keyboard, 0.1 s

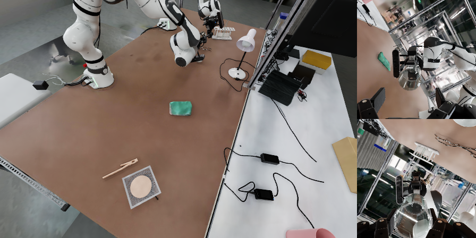R 199 513 1104, 42 1 91, -79 49 37, 55. L 244 506 1207, -42 0 -91, -46 -86 21, 82. Camera 760, 6 81 58, 100 -7 0

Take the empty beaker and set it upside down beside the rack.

R> x40 L> x1
